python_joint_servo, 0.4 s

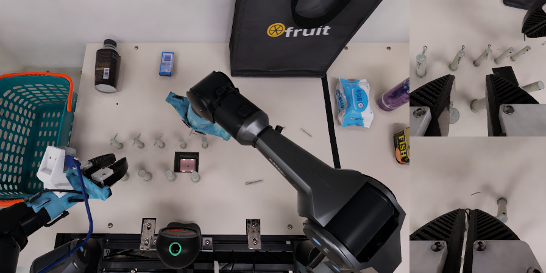R joints 41 110 -91 2 64 73, 316 9 98, 14 17 -98, -49 -84 -21, 5. L joints 25 50 -14 -66 54 76, 218 196 112, 63 -51 -58, -31 -86 41, 32. Camera 107 -24 691, 29 1 -96, 1 -100 -1
right.servo_j([0.712, 1.921, -1.592, 0.030, 1.109, 1.268])
right.gripper.move(0.005)
left.servo_j([0.445, 0.875, -0.250, -1.160, 0.943, 1.321])
left.gripper.move(0.032)

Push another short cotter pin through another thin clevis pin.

right.servo_j([0.715, 1.950, -1.592, 0.033, 1.077, 1.426])
right.gripper.move(0.001)
left.gripper.move(0.033)
